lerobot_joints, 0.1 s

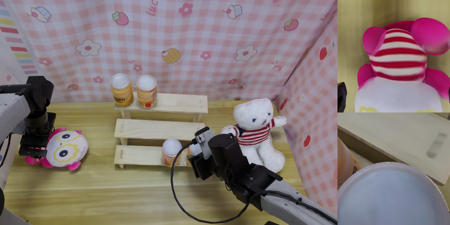R joints 35 64 32 -15 4 3, 260 -130 105, 60 34 -73, 50 -86 1, 65. L joints 4 99 76 -67 -19 -89, 305 374 105, -3 32 -95, 100 5 -2, 98. Camera 1 -1 758, 54 -5 -84, -3 -100 4
{"right_j1.pos": 35.0, "right_j2.pos": 63.9, "right_j3.pos": 32.4, "right_j4.pos": -15.0, "right_j5.pos": 3.6, "right_j6.pos": 3.2, "right_grip.pos": 66, "left_j1.pos": 3.9, "left_j2.pos": 99.2, "left_j3.pos": 75.9, "left_j4.pos": -67.1, "left_j5.pos": -18.7, "left_j6.pos": -89.1, "left_grip.pos": 100}

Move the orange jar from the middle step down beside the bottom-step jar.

{"right_j1.pos": 34.7, "right_j2.pos": 63.5, "right_j3.pos": 32.5, "right_j4.pos": -15.2, "right_j5.pos": 3.2, "right_j6.pos": 3.3, "right_grip.pos": 82, "left_j1.pos": 3.9, "left_j2.pos": 99.2, "left_j3.pos": 75.9, "left_j4.pos": -67.1, "left_j5.pos": -18.7, "left_j6.pos": -89.1, "left_grip.pos": 100}
